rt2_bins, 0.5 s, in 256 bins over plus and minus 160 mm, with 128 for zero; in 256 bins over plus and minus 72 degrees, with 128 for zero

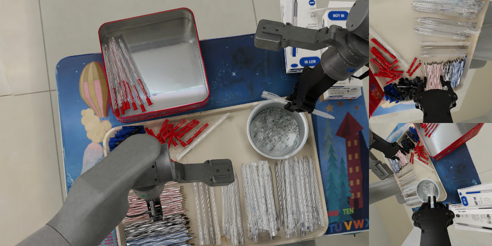R 341 -164 116, -24 39 -89, 87 -32 -37, 9. L 203 104 18, -15 -1 -99, -99 -8 15, 45. Camera 158 52 1198, 15 -2 -99, -11 -99 0

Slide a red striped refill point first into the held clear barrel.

0 128 128 128 128 128 128 255 125 127 127 128 128 128 89
